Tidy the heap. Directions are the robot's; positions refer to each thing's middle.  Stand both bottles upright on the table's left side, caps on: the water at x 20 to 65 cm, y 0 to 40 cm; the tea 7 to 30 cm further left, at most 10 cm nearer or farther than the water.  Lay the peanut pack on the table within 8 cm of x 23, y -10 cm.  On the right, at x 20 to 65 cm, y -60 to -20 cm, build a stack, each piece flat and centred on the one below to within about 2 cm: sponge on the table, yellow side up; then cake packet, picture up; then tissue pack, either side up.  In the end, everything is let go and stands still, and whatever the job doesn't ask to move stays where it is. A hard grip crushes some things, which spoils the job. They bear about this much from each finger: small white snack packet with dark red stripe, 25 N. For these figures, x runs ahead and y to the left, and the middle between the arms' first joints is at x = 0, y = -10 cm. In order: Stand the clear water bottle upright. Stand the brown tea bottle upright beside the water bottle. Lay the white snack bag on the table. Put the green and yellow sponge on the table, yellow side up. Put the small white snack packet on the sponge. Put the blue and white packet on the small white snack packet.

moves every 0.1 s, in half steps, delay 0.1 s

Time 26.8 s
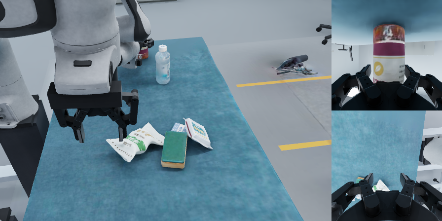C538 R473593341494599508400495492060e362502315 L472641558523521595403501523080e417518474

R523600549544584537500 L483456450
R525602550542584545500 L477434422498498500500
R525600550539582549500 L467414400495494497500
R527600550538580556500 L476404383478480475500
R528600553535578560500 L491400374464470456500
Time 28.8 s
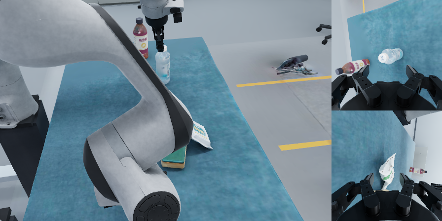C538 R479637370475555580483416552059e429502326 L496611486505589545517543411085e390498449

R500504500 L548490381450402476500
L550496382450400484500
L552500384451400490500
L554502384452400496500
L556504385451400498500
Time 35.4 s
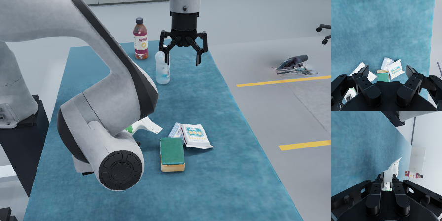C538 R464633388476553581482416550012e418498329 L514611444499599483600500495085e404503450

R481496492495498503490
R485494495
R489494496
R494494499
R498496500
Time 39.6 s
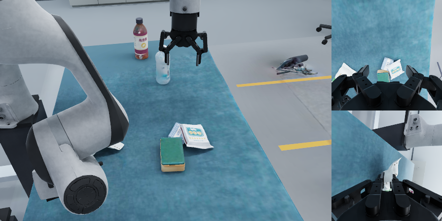C538 R438645379462555575476416549012e421499330 L514612444499599483600500495085e404503450

hold
hold
hold
R500496500500500500540
R500494500500500500540
R500494500500500500540
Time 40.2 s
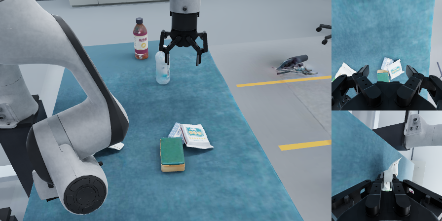C538 R438645379462555575476416549017e421499330 L514611444499599483600500495085e404503450

R500494500500500500533
R500494500500500500523
R500494500500500500514
R511476476500500500505
R524460452
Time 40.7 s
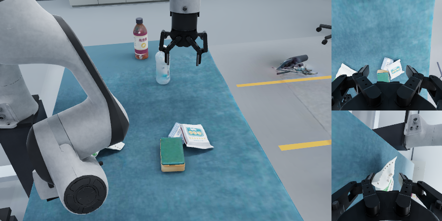C538 R438645379462555575475416549055e420499329 L514612444499599483600500495085e404503450

R545442425497506505530
R563430411497514514530
R596446427488540538527
R620468449482562562518
R635494470478574581508
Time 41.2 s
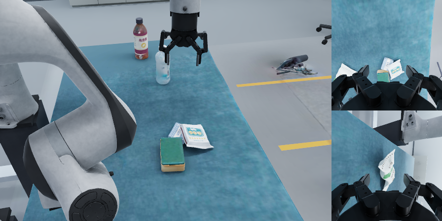C538 R450638368467555577489417555081e416497324 L514612444499599483600500495085e404503450

R639512479480578592500
R646526484482580598500
R650534485486582601500
R652536483491584604500
R655536482493584605500
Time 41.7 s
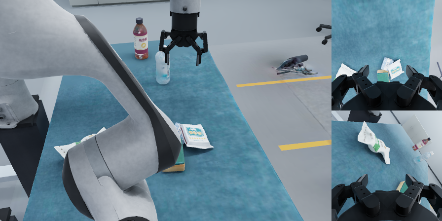C538 R477637364481552583560439552085e428502323 L514612444499599483600500495085e404503450

R655534482498582604500
R655532482502580604500
R619538507504560580500
R582544531505540558500
R543536531503522535500
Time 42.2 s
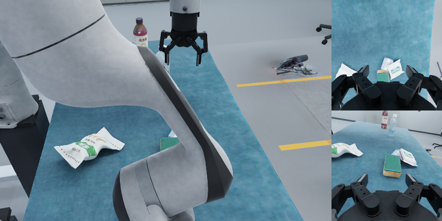C538 R503642363496547588599488511085e444511325 L514612444499599483600500495085e404503450

R518524524502510521500
R510512510502504513500
R510504500501504506500
R509500496501504504500
R507500495
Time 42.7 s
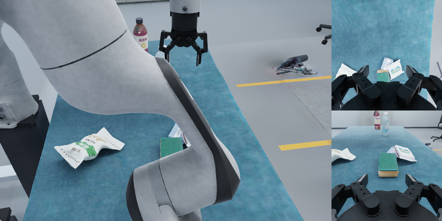C538 R506646367496546589600498505085e448515327 L514612444499599483600500495085e404503450

R505502495
R503502495
R503502496
hold
hold
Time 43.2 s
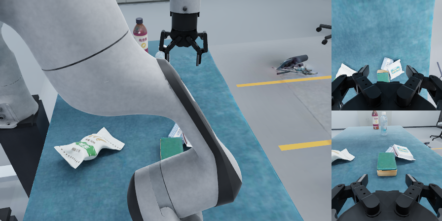C538 R507646366497546589600499504085e449515327 L514612444499599483600500495085e404503450

hold
hold
hold
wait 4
R499512524
R498524549
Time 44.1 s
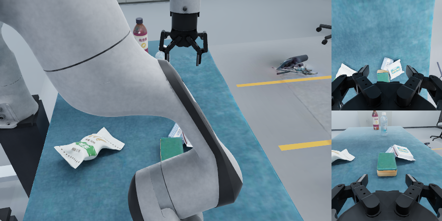C538 R507646367497545589600500504085e449516327 L514612444499599483600500495085e404503450

R497540575500496500500
R496552591
R497558585496496499500
R500556573495496497500
R501550555495498495500
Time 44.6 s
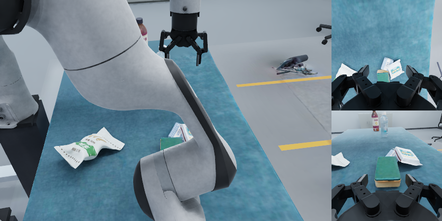C538 R506651381495543590600502505085e452519332 L514612444499599483600500495085e404503450

R504542542495498495500
R506530522495500495500
R506522509495500495500
R506514501495500495500
R507510497495500493500
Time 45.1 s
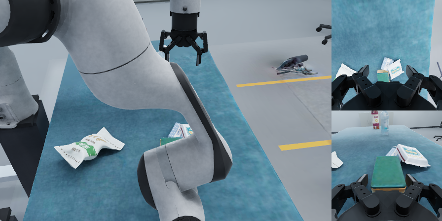C538 R506656388494544590600502506085e455523336 L514612444499599483600500495085e404503450

R505506497495500493460
R505504497495500495460
R502502498497500495460
R502502498496500497460
R500502500498500498460
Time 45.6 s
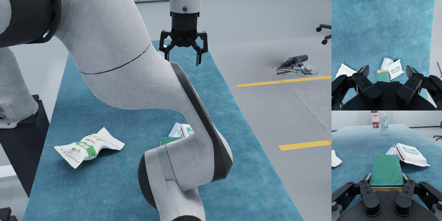C538 R507657388494544589600501506058e455523336 L514612444499599483600500495085e404503450

R500502500498500498460
R486498497498500498460
R472494496498500498460
R462482495
R451468490
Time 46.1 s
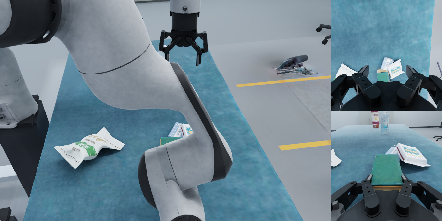C538 R506657388494545589600500506054e454522335 L514612444499599483600500495085e404503450

R450438484
R453412480
R461406480
R465412479
R467440479
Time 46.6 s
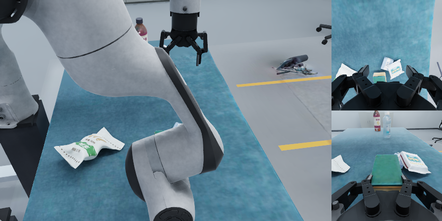C538 R502648387496544590600499505054e449516334 L514612444499599483600500495085e404503450

R469464482
R473482484495498503490
R474492485497498505490
R476494487497498505490
R478494487497498505490
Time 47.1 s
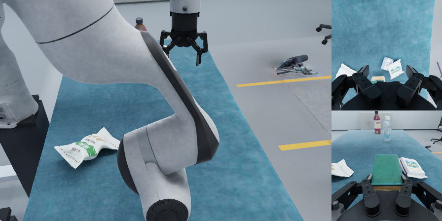C538 R501643386497544590600498505054e443511332 L514612444499599483600500495085e404503450

R484492489
R489492492
R495492495
R498496500
hold
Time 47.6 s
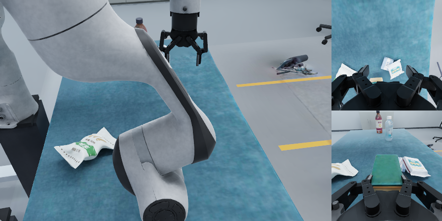C538 R498642385495545589600500505054e442510331 L514612444499599483600500495085e404503450

hold
R502504502
R502504502
R502504502
R502504502
R502504502
R502504502
R502504502
R502504502
R502504502
R502504502
R502504502
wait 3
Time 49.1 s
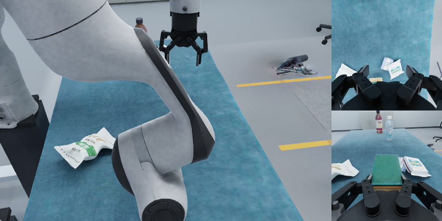C538 R498642385495545589600500505054e441510331 L514612444499599483600500495085e404503450

R504500501
R504500501
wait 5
R505492495500490478490
R510484490501480455490
R515474485501466425490
